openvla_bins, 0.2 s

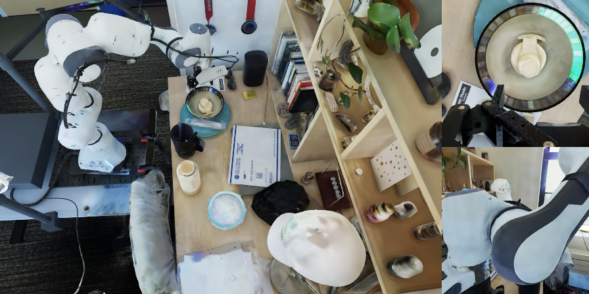R -84 -287 1357, 0 45 89, -88 42 -22, 85. Camera 1266, 0 -45 -89

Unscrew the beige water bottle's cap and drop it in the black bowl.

done
